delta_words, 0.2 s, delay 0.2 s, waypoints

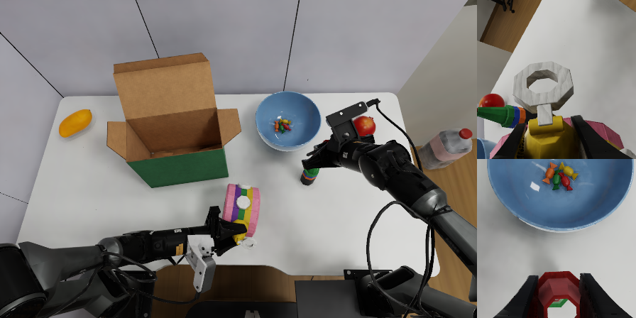R 181 638 311, -20 82 54, 93 -1 37, 26. L -22 697 117, 92 36 17, -19 77 -61, 28. Camera 862, -3 91 41, 100 4 0

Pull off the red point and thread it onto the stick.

R left 2 up 2 away 2 tipaway 1 tipleft 1 close 26 L left 6 up 8 away 16 tipnear 16 ccw 14 tipright 5 close 28
